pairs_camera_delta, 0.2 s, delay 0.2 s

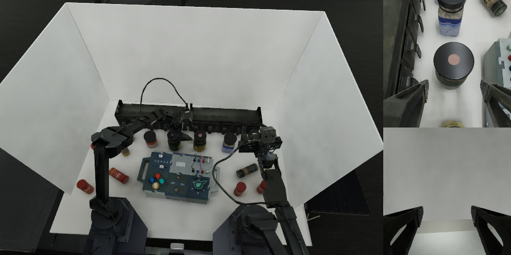R 237 2 838, -9 -73 68, -100 10 -3, 67. L -4 27 1104, 70 42 58, -6 84 -54, 67. Camera 1096, 0 -54 -84

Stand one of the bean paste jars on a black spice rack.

L: position x=+17 y=+18 z=+27 rotation rx=+0.0 ry=+0.1 rz=+0.0
